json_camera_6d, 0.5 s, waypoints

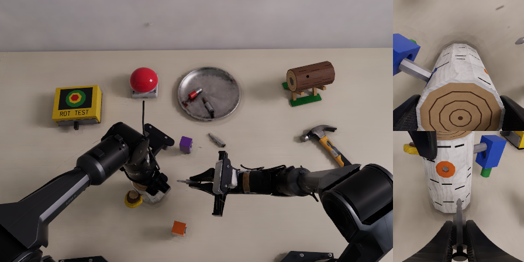R -4 133 809, -90 8 43, 12 -90 42, 11. L -126 118 777, 1 44 90, 78 56 -28, 70. Camera 876, 0 -43 -90
{"right": {"position": [-0.004, 0.133, 0.809], "rotation": [-0.418, -0.429, -0.801, 0.124, -0.900, 0.418], "gripper": 0.011}, "left": {"position": [-0.126, 0.118, 0.777], "rotation": [0.620, -0.709, 0.337, 0.785, 0.555, -0.276], "gripper": 0.070}}

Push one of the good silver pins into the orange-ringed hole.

{"right": {"position": [-0.016, 0.144, 0.799], "rotation": [-0.394, -0.422, -0.816, 0.134, -0.905, 0.403], "gripper": 0.000}, "left": {"position": [-0.126, 0.121, 0.786], "rotation": [0.622, -0.706, 0.338, 0.783, 0.557, -0.276], "gripper": 0.050}}
